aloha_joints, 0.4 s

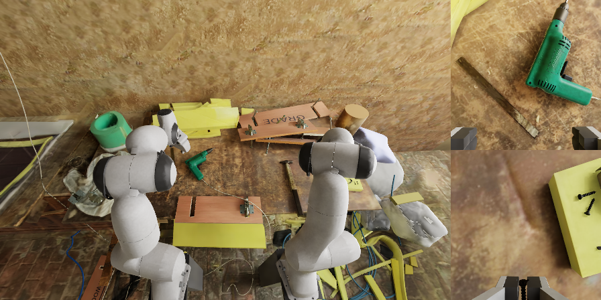R joints 6 31 -40 -126 35 146 12, 444 -621 97, -1 -2 -100, -44 -90 2, 6. L joints -14 18 15 -115 -6 133 82, 598 305 213, -1 0 -100, -55 -84 0, 76. Camera -117 35 1091, 62 -2 -79, -4 -100 -1
[-0.244, 0.317, 0.255, -2.014, -0.104, 2.313, 1.439, 0.98, 0.113, 0.547, -0.692, -2.202, 0.614, 2.555, 0.203, 0.08]

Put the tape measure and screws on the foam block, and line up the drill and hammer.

[-0.244, 0.317, 0.255, -2.014, -0.104, 2.313, 1.439, 1.00, -0.051, 0.697, -0.660, -1.997, 0.685, 2.463, 0.234, 0.05]
